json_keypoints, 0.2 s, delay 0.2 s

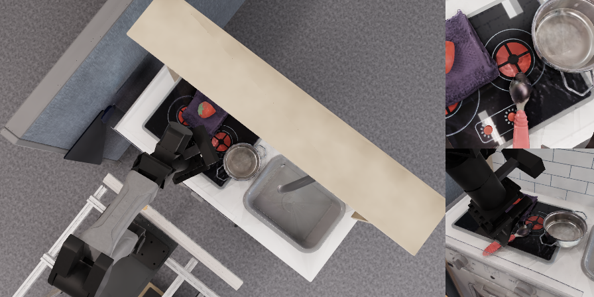R 235 13 34, 36 -19 -91, -48 -88 0, 50. Camera 255 -117 1251, 6 5 -100, 61 -80 -1
{"arm": {"points": [191.8, 36.1, 143.0, 251.7, 43.7, 33.6, 218.5, -17.8, 33.5]}}

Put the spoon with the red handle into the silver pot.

{"arm": {"points": [193.0, 34.4, 124.6, 251.0, 42.3, 14.1, 218.3, -19.8, 14.8]}}
